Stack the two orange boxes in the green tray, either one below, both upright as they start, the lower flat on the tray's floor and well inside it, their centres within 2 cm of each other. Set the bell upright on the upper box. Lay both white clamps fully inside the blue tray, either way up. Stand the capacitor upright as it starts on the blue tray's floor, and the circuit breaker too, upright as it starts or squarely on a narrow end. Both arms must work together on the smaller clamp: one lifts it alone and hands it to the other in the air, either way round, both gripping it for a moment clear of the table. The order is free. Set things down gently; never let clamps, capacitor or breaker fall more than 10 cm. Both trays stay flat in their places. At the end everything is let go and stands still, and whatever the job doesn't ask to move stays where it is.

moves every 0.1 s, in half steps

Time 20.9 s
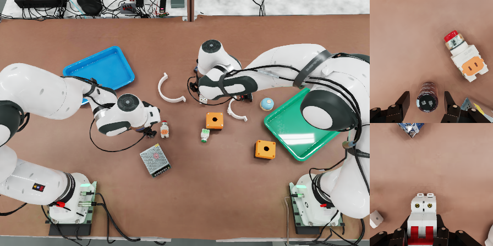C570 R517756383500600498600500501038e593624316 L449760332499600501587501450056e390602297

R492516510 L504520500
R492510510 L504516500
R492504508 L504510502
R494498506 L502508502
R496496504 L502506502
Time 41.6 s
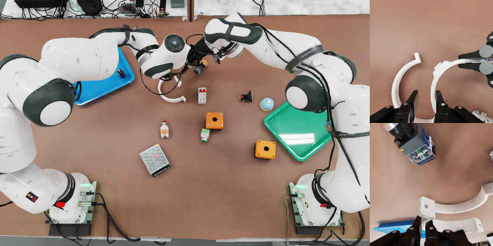C570 R491743418430569482525500403010e596647335 L481742400492597523595500530030e407620316

L510526514
L510522512
L510518512
L510516512
L510516512
L510516512
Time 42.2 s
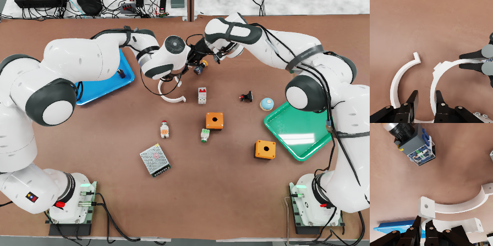C570 R491743418430569482525500403010e596647335 L481743400492597523595500530030e408621317

L510512512
L508506510
L504500506
L500496502
L498494498
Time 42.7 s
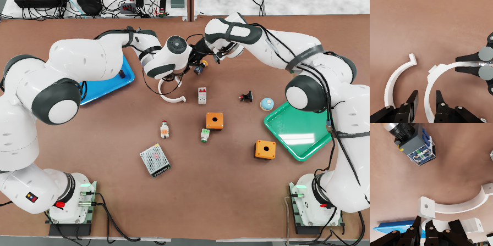C570 R491743418430569482525500403010e596647335 L483745402492597524595500530030e409623318

L496494496
L496496496
L496496496
L496496496
L496496496
L496496496
L496496496
L496496496500500502470
L496496496500500502470
L496496496500500502472
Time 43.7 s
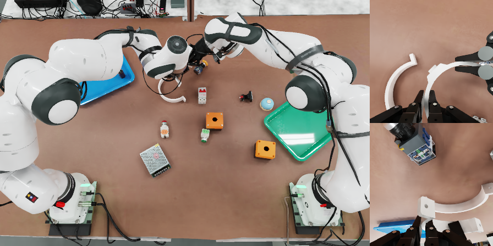C570 R491743418430569482525500403010e596647335 L483745402492597524595500530011e409623318

L496496498500500500489
L496498498500500500492
R502504502 L498498498500500500492
R502504502 L498500498500500500492
R502504502 L498500498
R502504502 L498500498
R502504502 L498500498
L498498498
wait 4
R504502502
R504502502
R504502502
R504502502
R504502502
R504502502
R504502502
R504502502
R504502502
R504502502500500498514
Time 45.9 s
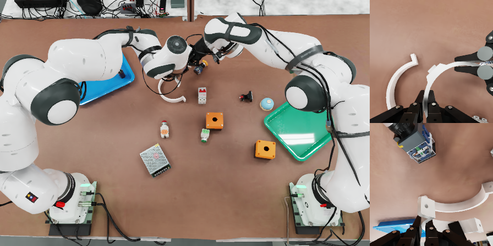C570 R490742417430569482525500403010e596647335 L482745401492597524595501531008e409623318

R504504502500500498514
R504504502500500498514
R502502502500500500506
L500506500
L502506500
L502506500
L502506500
L502506500
L502506500
L502506500
R498490500 L502506500
R498482500 L502506502
R500458498 L502506500
R500432498 L502506500
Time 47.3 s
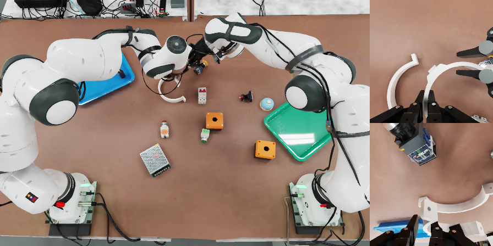C570 R491742418430569482525500403023e597647335 L482744401492597524595501531008e409622318

R504420490500500496500 L498506502
R510414476498502492500 L494504502
R520426458496502486500 L472504504
R528438440494504482500 L452504504498498500492
R534454422492502478500 L426498510
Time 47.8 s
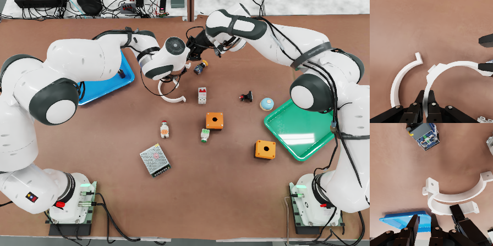C570 R491732419430570484524502403023e597641333 L480746400491597523595502531008e408622318

R538466410492502474500 L408490514500496498492
R540470410494504474500 L400482514
R544474410494506474500 L398478512502498498492
R546476410496506474500 L398478508
R546480414496506476500 L402480506
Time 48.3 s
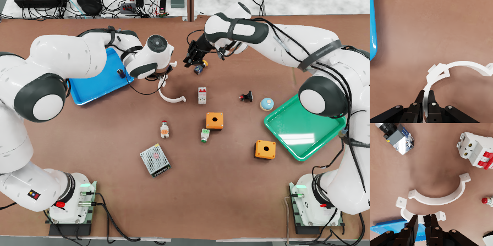C570 R496729408439578483523497403023e598630325 L461747402489597522593502536008e401617317

R546486414496508476500 L402480506502502498492
R548490414498508476500 L400482508502500498492
R546494416498508476500 L402482508
R546496414498508476500 L402482510502500498492
R548496414500508476500 L402480510
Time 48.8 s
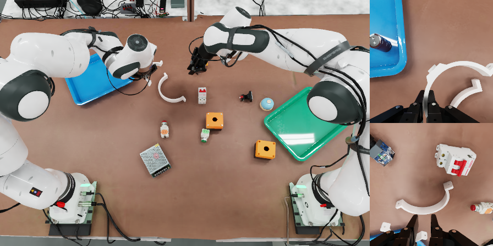C570 R501730399448584484520494402023e598622318 L443747403488597521592503539008e394612314

R548496418500508476500 L404480510504500498492
R548496418500508476500 L404480510
R548494418500510478500 L402480510504500496492
R548494420500510478500 L404480510
R550494418502510478500 L402480510502500498492
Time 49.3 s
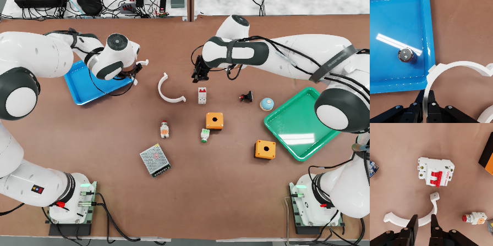C570 R506732389458590486516492402023e598617312 L425747404488597521591502541008e388609312

R550494418502508478500 L402480510
R550494418502508480500 L406480512
R550494418502510480500 L406482512502500496492
R552494418502510480500 L404484512
R550494420504510480500 L406484510502498496492
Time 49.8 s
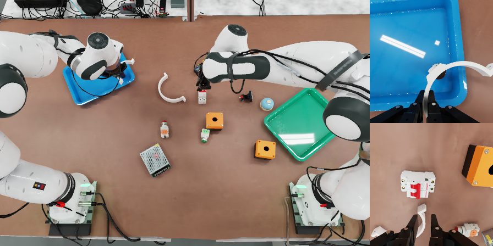C570 R512735379468594488512492401023e599612305 L407747405487597521590503543008e382607311

R550492420504510480517 L406488510
R550492420504510480517 L408492510502498496492
R550492422504510482516 L410494510
R552494422504510482519 L410498512504498496492
R552496422506510482514 L408500512504498496492
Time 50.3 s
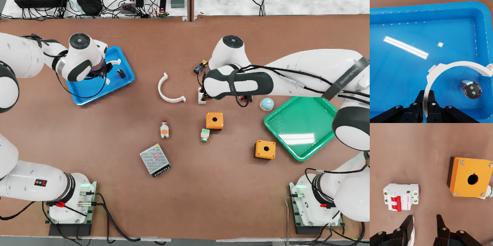C570 R517737370479597492507493401044e600609300 L389749406487597520589503545008e377606311

R552498424506510484515 L408500514504498496492
R550500424506510484520 L406504514502498496492
R550504424506510484515 L406506516502498496492
R550504428506508484515 L408510518502498496492
R550506428506508486521 L410520520502498496492
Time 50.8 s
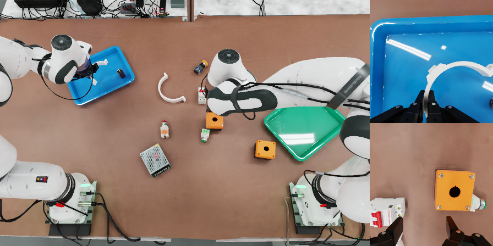C570 R522741360489599495504496400069e601607295 L372750406486597520588503548008e372606311

R548506432506508486514 L416530522
R546504436506508488514 L426534522504498498492
R542498444506508490500 L440532524
R538494450504508492506 L450526524
R536492454504508494506 L458520526
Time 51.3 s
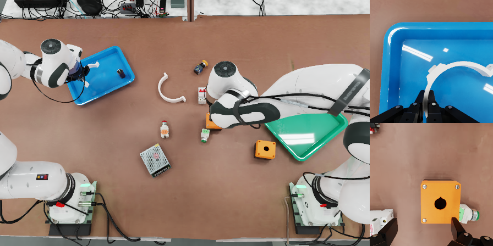C570 R526745354495600498501498400086e601606293 L360756405487597520587502550008e369609315

R534490460504506494506 L460514528
R532490462504506496500 L462512530502502498492
R530488464504506496500 L466510532
R528488466504506496500 L468510534
R526486468504504498500 L476508532
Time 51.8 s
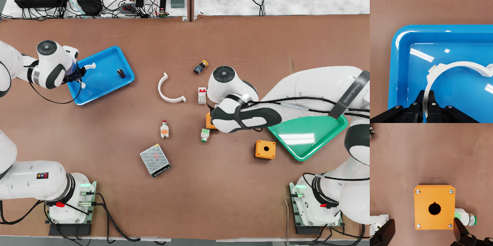C570 R527746351498600499499499400089e601606292 L355758405486597519586502550008e367610316

R526486468 L480508532
R528486468504504498500 L480510532
R528484470504504498500 L484508530
R526482472502504498500 L486506530
R524482472 L490504530
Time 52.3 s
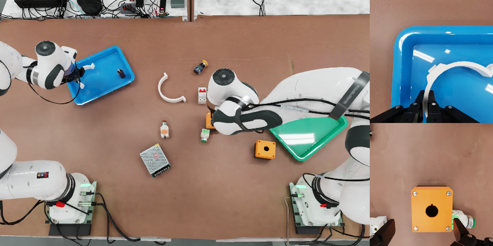C570 R528747350499600500500500400089e601605291 L353759406486597519586502550008e366611317

R524482474 L492502530
R524482474 L494500530
R524482474 L494500530
R520482476 L494502526
R516484482 L494504518
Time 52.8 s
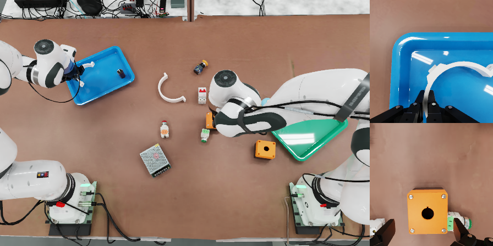C570 R530745348499600500498500400089e603604290 L352759409487597520587501550008e366611318

R510490490 L498504510
R506496498
hold
R496506506 L502496496
R494506504 L500496496
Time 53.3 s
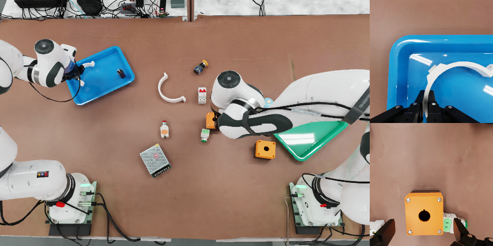C570 R531743346499600500498500400089e605603288 L352760410488597521587501549008e365612320

R494506504 L500496496
R494506504 L500496496
R494506504 L500496496
R494506504 L500496496
R494506504 L500496496
R494506504 L500496496
R494506504 L500496496
R494504504 L500496496
R496502502 L500496496
L500496496
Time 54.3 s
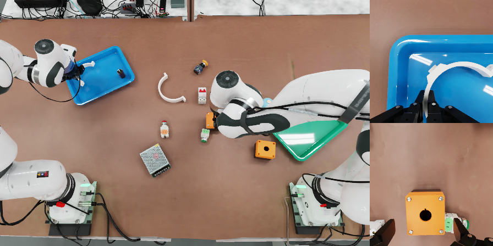C570 R531744347500600500498500400089e604603289 L352760410488597521587501549008e365612320

L500496496
L500496496
L500496496
L500498494
L500500496
